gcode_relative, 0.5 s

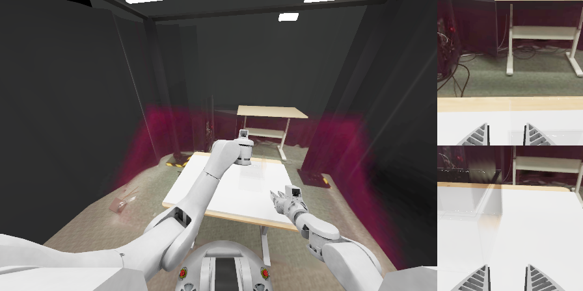R 348 -279 94, 86 -5 -50, -7 -100 -1, 34. L 523 -108 261, 84 -17 -52, -20 -98 0, 33. Base. Camera -117 27 664, 87 0 -50, 0 -100 0

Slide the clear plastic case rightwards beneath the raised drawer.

T1 G91 G1 X0.0 Y0.0 Z0.0 A0.0 B0.0 C0.0 S35.8
T2 G91 G1 X-8.6 Y7.5 Z13.7 A-0.7 B-2.0 C0.1 S34.3
